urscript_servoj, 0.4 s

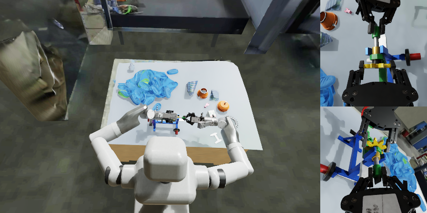R joints 26 51 -37 -75 21 -49 53, 443 -153 148, 21 96 -18, 70 -2 71, 16. L joints -58 35 71 -102 -18 30 -36, 445 -67 154, 28 -71 -64, -90 3 -43, 49. Camera -122 19 1243, 51 1 -86, 3 -100 1
servoj([0.4555, 0.8868, -0.6407, -1.3080, 0.3744, -0.8602, 0.9234]) # right
rq_move(198) # right
servoj([-1.0196, 0.6099, 1.2412, -1.7738, -0.3211, 0.5264, -0.6366]) # left
rq_move(77) # left

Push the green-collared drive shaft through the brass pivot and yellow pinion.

servoj([0.4493, 0.8752, -0.6404, -1.3339, 0.3459, -0.8327, 0.8972]) # right
rq_move(255) # right
rq_move(87) # left
